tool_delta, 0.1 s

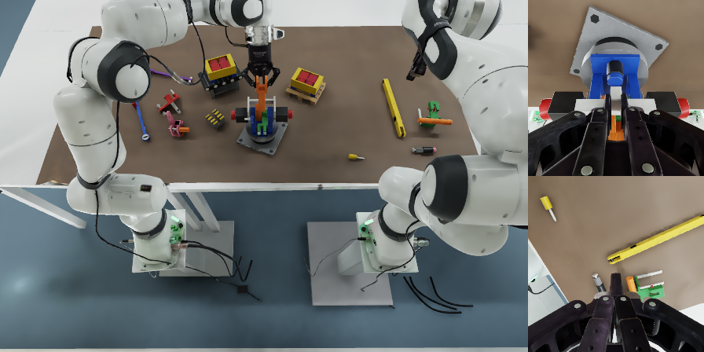R 435 709 660, -1 100 0, 37 0 93, 0. L -23 823 693, 2 86 -51, 100 -1 3, 12. Camera 982, -2 91 42, 100 2 0

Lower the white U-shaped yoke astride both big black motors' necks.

R500500500 L499499502500501501488
